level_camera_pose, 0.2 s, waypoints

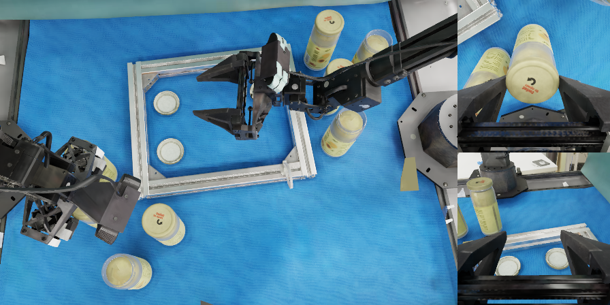R -53 628 322, -99 13 8, 8 1 100, 62. L -246 631 132, -3 100 0, -35 -1 -94, 54. Camera 784, -1 95 32, 100 1 0
R487657330401513508508501600062 L439658283497600500465499406054

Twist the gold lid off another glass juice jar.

R480660332401509507508500600063 L441640285507599492466494406041
